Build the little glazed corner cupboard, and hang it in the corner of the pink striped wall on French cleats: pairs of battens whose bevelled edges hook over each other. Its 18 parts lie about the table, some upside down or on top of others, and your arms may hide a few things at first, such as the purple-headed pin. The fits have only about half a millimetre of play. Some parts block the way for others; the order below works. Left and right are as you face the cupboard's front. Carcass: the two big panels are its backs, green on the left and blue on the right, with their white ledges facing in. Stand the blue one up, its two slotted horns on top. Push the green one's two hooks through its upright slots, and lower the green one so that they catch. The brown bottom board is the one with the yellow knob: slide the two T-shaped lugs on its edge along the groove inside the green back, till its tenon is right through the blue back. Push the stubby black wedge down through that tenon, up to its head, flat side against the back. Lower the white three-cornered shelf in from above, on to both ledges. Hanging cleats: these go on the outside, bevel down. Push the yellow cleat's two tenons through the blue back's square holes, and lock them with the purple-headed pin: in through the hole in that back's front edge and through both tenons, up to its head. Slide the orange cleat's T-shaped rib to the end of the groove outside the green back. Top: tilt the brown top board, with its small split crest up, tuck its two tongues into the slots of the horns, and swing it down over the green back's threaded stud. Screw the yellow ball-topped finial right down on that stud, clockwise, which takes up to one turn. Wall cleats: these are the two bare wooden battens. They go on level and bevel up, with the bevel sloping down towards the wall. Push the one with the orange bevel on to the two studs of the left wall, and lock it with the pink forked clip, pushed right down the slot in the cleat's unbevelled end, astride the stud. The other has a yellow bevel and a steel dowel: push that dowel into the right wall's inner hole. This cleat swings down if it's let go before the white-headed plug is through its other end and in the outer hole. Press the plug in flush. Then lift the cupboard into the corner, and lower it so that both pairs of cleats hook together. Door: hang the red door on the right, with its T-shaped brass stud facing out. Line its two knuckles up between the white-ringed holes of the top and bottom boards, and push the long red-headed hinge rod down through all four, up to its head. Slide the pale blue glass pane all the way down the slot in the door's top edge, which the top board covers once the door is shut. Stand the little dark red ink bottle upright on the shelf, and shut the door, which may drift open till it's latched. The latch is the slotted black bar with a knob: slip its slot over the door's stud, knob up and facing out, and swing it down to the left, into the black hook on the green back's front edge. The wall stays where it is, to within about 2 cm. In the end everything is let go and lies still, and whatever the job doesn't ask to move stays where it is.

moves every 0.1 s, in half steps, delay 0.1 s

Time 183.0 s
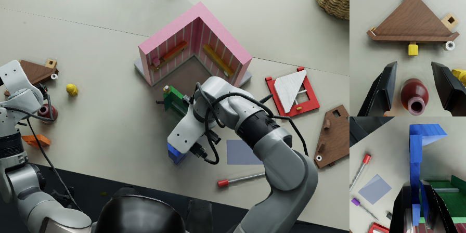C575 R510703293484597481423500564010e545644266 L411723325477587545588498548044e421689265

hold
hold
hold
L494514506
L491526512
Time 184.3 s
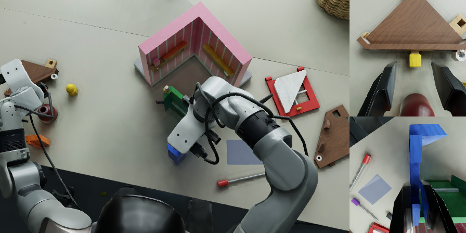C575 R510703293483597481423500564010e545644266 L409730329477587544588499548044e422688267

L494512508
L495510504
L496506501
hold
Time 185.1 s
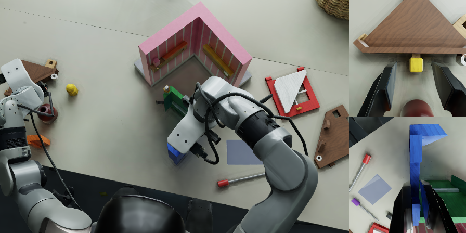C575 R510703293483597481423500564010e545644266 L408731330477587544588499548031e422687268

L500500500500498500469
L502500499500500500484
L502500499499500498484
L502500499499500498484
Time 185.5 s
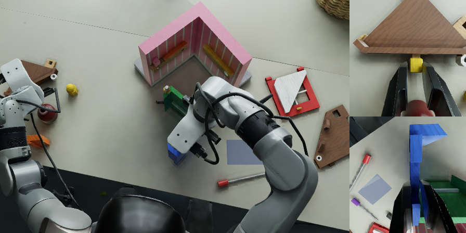C575 R510703293483597481423500564010e545644266 L408731330476586544587499549016e422687268

hold
hold
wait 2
L498488501
L497476499
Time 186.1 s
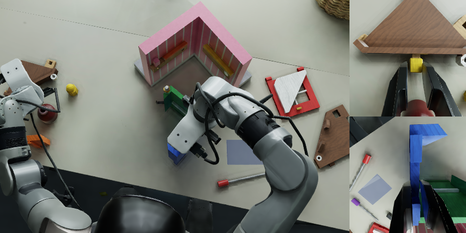C575 R510703293483597481423500564010e545644266 L408731329476587544587499549016e422687268

L508454497505506502490
L521438499513512502490
L540442499522524503490
L548454498525530506490
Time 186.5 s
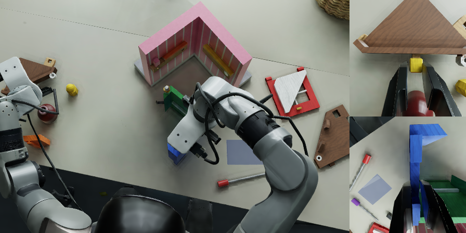C575 R510703293483597481423500564010e545644266 L410724328477584549590499544016e421688265

L552464498528536507490
L554466502527538505490
L549468500525538506490
L544470499524536507490
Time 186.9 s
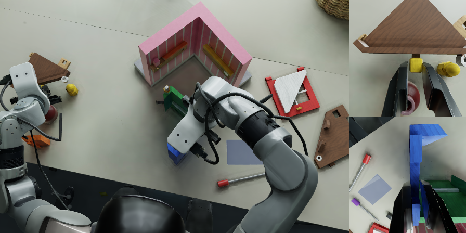C575 R510703293483597481423500564010e545644266 L419720327487578562597497525016e419691259

L540472499522536507490
L540476499522538507490
L538478499520540508490
L537482497518540509490
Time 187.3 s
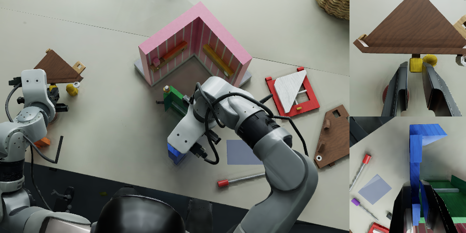C575 R510703293483597481423500564010e545644266 L426717326500570572600498502016e416690254

L537486497514540510490
L538490495512540509490
L539492497510542509490
L537494496509542507490
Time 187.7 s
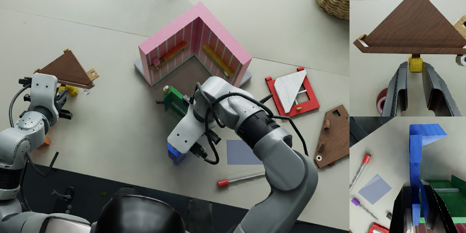C575 R510703293483597481423500564010e545644266 L434715325517565574597504474016e413687250

L537496496507542508490
L536498494505542509490
L536500494503542509490
L535504492501540510490
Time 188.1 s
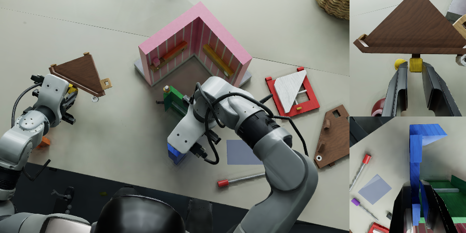C575 R510703293483597481423500564010e545644266 L440715324531564570588508453016e411683250

L533506492500540511490
L534506494498540511490
L534510494496540512490
L533514492493540511490
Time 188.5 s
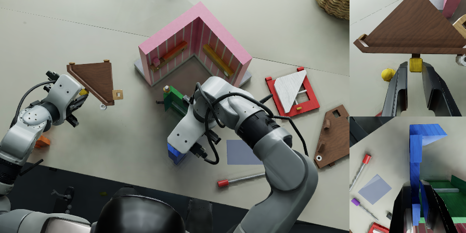C575 R510703293483597481423500564010e545644266 L448715322546567558571512430016e411679254

L533516491491540512490
L530518489489538512490
L530522489488538515490
L530524489486536515490
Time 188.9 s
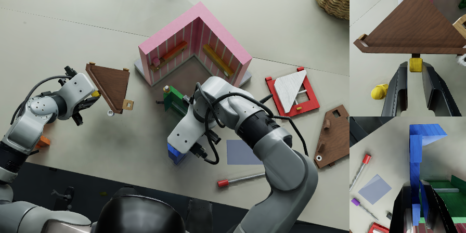C575 R510703293483597481423500564010e545644266 L454717321554572545553512416016e413678259

L530526489484536516490
L531528487483536517490
L531530487481536517490
L532530489481534517490
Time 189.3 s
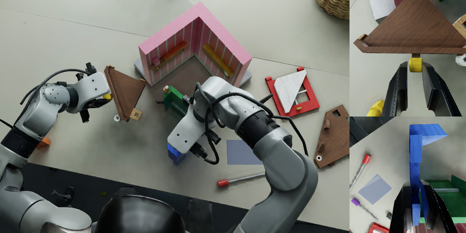C575 R510703293483597481423500564010e545644266 L462720320555580523529508405016e418678268

L532532489481532517490
L528530490481530517490
L519524493486522514490
L511522496493510509490
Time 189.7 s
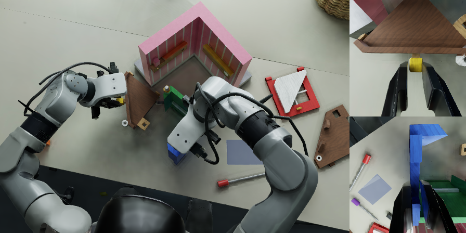C575 R510703293483597481423500564010e545644266 L468723318552585506512500401016e424678274

L509520497
L515514499
L515512501
L515512499
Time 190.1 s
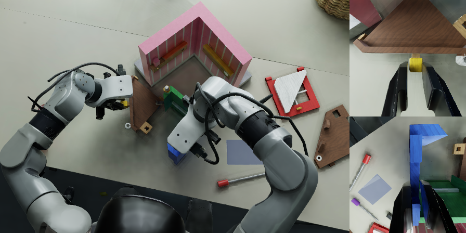C575 R510703293483597481423500564010e545644266 L470726317549587503509498400016e426679276

L515512499
L513512500
L511508500
L504506501
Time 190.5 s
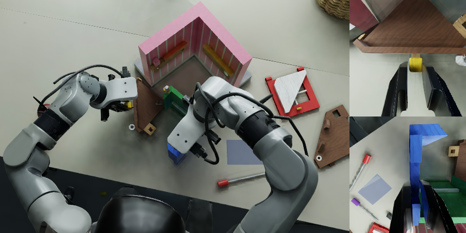C575 R510703293483597481423500564010e545644266 L472728317549587503509498400016e428680277

hold
hold
hold
hold
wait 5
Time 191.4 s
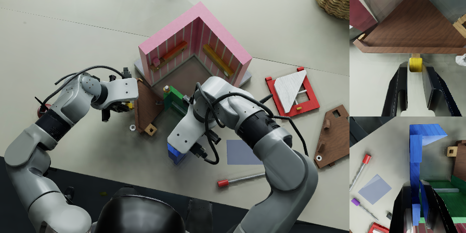C575 R510703293483597481423500564010e545644266 L472729317549587503509498400016e428681277

hold
L506496498
L509496495
L508496493
L505498496
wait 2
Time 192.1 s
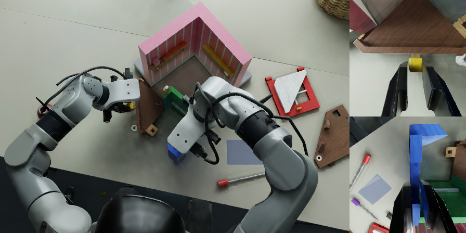C575 R510703293483597481423500564010e545644266 L473729316549587503509499400016e428681277

hold
L501498497
L501498497
hold
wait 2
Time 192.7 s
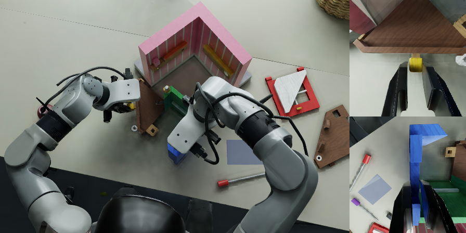C575 R510703293483597481423500564010e545644266 L473729316549587503509499400016e428681277

hold
L502500499
L503500497
L507500495
L509498495
L509498495
L511498494
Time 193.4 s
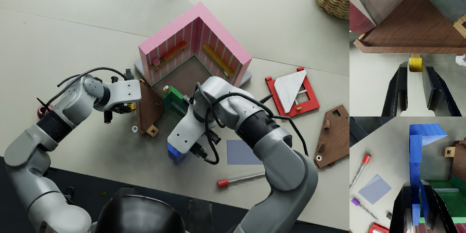C575 R510703293483597481423500564010e545644266 L473729316548588504509499400016e428681276

L511500494
L510500492
L509500495
L507500495
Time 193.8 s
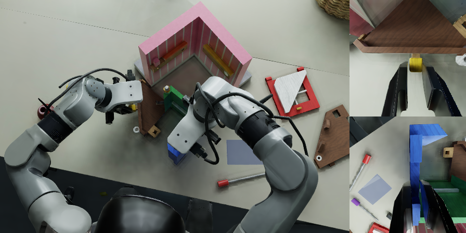C575 R510703293483597481423500564010e545644266 L474728315548587504509499400016e428681276

L505502496
L503500497
L503500497
L503500497
hold
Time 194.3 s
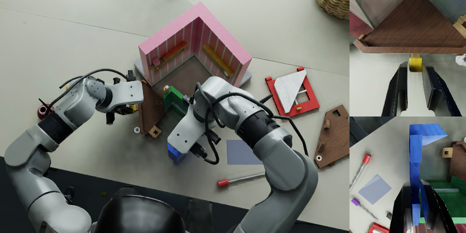C575 R510703293483597481423500564010e545644266 L475728315548587504510499400016e428681276

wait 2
L510502492
L519502483
L527502475
L527500475
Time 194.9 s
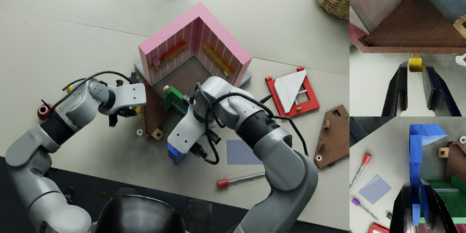C575 R510703293483597481423500564010e545644266 L477729313549587503509499400016e428682276

L529500475499500498490
L527500475
L526500478
L521500482
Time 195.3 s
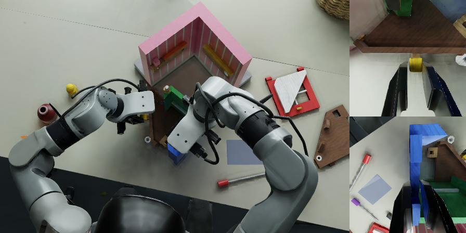C575 R510703293483597481423500564010e545644266 L482729308550587503508498400016e429683276

L516500486502502499490
L510500492
L510500492
L512500492
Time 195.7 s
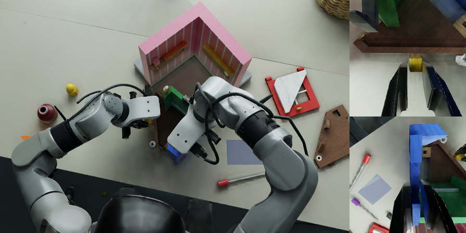C575 R510703293483597481423500564010e545644266 L485729306550587503508499400016e430684276

L513500489
L513500489
L510500492
L507500495
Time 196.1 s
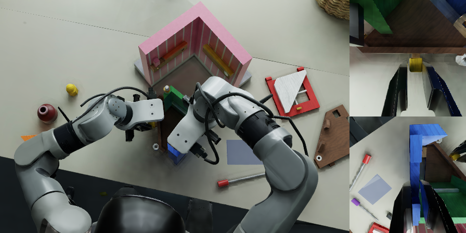C575 R510703293483597481423500564010e545644266 L487729304550587503507499400016e431685277

hold
hold
hold
hold
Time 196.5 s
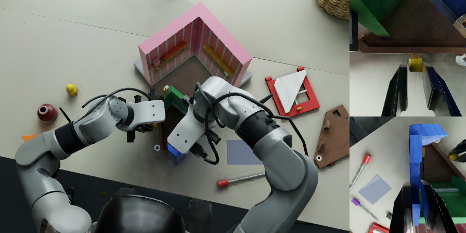C575 R510703293483597481423500564010e545644266 L488729304550587503507499400016e431685277

L502500499
L503500497
L505500496
L506500494
L506500494499498503490
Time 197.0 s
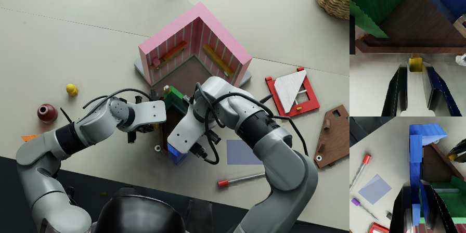C575 R510703293483597481423500564010e545644266 L488729303550587503507499400016e432686277

L506498494
L504498494
L506498494
L508498493
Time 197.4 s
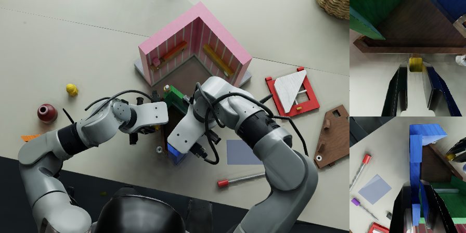C575 R510703293483597481423500564010e545644266 L489729303549587504509500400016e432686277

L510498492
L512498492
L513498489
L512498492
